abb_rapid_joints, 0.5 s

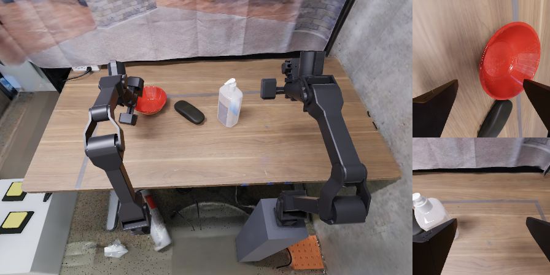R joints 0 69 74 -43 -1 0, 354 -248 294, 79 2 -61, 2 -100 0, 85. L joints 8 108 87 -44 9 -71, 453 283 110, 43 -10 -90, 87 -20 44, 80. Camera -191 41 834, 55 -3 -84, -6 -100 0
T_ROB_R: MoveAbsJ [-0.2,68.9,74.4,-42.8,-1.0,-0.5], vmax, fine, tool0;
T_ROB_R: g_MoveTo 84.8;
T_ROB_L: MoveAbsJ [7.5,108.3,86.8,-43.6,8.8,-71.3], vmax, fine, tool0;
T_ROB_L: g_MoveTo 79.9;

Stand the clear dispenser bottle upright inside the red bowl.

T_ROB_L: MoveAbsJ [5.3,107.2,84.6,-39.3,8.6,-67.8], vmax, fine, tool0;
